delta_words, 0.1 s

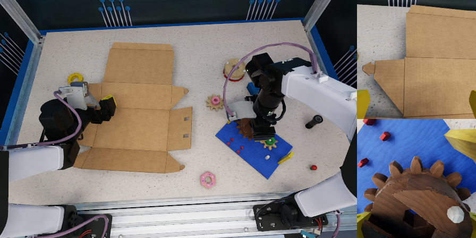R 232 637 282, 1 100 -5, -6 5 100, 80. L -276 614 365, 18 37 91, 98 -14 -14, 93. Camera 696, -1 91 42, 100 1 0

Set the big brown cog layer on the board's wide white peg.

R left 12 up 5 near 3 tipaway 2 ccw 7 tipleft 1 close 7 L right 0 tipaway 0
